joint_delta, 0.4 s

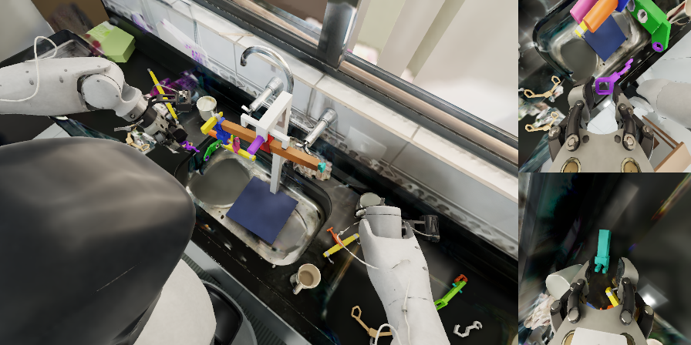R joints 22 -50 -40 -79 102 48 -23, 579 -343 60, 44 -25 -86, -79 -56 -24, 47. L joints 82 29 -82 -117 -34 -22 -44, 358 278 227, 23 -49 -84, -60 -75 28, 29. Camera 149 -174 931, 35 28 -89, 62 -78 0

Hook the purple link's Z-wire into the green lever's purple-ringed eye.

R500500500500500500500501 L494485482479507516498471
